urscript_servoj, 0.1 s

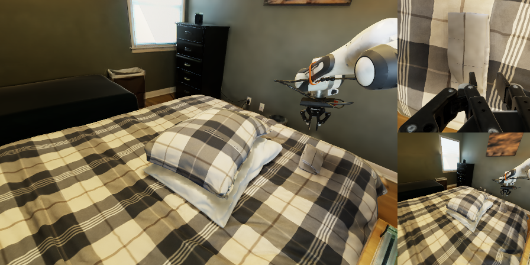R joints -24 48 -25 -79 9 118 26, 511 493 239, 6 -19 -98, -27 94 -20, 30. Camera -544 190 712, 57 64 -51, 77 -64 6
servoj([-0.4239, 0.8311, -0.4420, -1.3788, 0.1602, 2.0675, 0.4530])
rq_move(167)

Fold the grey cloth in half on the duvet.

servoj([-0.4271, 0.8463, -0.4421, -1.3580, 0.1607, 2.0609, 0.4557])
rq_move(168)
